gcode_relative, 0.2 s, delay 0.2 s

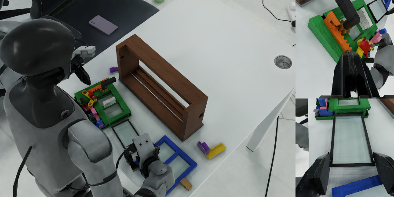R 162 -108 26, 23 83 -51, 96 -28 -3, 63. L 213 166 55, 1 -78 -63, -70 -45 55, 0. Camera -168 -475 1054, 40 38 -84, 69 -72 0

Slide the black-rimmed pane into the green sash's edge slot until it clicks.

T1 G91 G1 X-0.2 Y2.0 Z-3.3 A-0.1 B0.2 C0.0 S22.7
